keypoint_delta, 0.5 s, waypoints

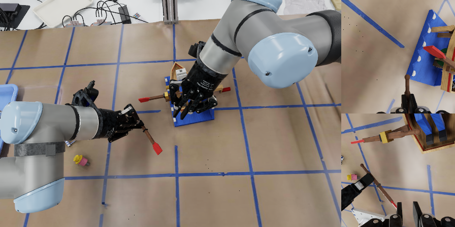R 0 494 223, -46 83 -32, 89 42 -19, 19. L -125 559 220, 52 81 29, 65 -59 49, 7. Camera 698, -5 91 41, 100 5 0

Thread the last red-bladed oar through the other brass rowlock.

R541522456466458482453486521 L556500482524477496542471498
